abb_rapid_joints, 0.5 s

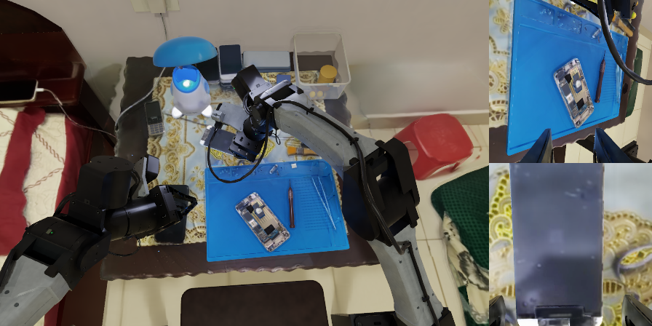R joints 31 141 121 -53 -11 -33, 451 -6 22, 14 30 -94, 91 -42 1, 78. L joints -24 68 47 -30 24 -48, 255 117 150, 35 -61 -71, 12 -73 68, 29. Camera 74 15 731, 41 -3 -91, -6 -100 0
T_ROB_R: MoveAbsJ [30.7,140.9,120.5,-53.2,-10.7,-32.9], vmax, fine, tool0;
T_ROB_R: g_MoveTo 77.6;
T_ROB_L: MoveAbsJ [-24.3,67.9,46.6,-30.2,24.3,-47.8], vmax, fine, tool0;
T_ROB_L: g_MoveTo 28.7;

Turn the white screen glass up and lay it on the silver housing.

T_ROB_R: MoveAbsJ [30.8,141.6,119.0,-51.8,-10.6,-32.8], vmax, fine, tool0;
T_ROB_R: g_MoveTo 78.1;
T_ROB_L: g_MoveTo 28.2;
